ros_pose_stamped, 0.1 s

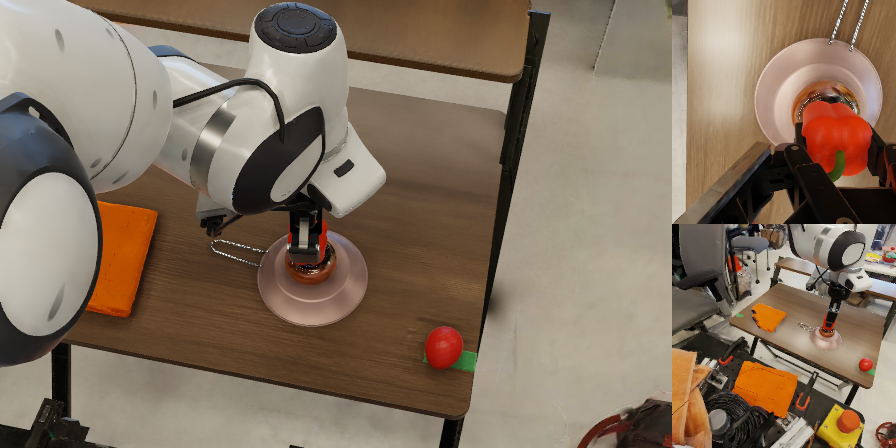R 603 -65 91, -1 1 -100, 98 19 0, 43. Camera 98 -214 987, 51 12 -85, 22 -97 0
pose: {position: {x: 0.6030, y: -0.0645, z: 0.0908}, orientation: {x: -0.635, y: -0.772, z: -0.001, w: 0.004}}
gripper: {position: 0.0427}

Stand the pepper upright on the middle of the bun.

pose: {position: {x: 0.6061, y: -0.0666, z: 0.0884}, orientation: {x: -0.637, y: -0.771, z: 0.000, w: 0.001}}
gripper: {position: 0.0024}
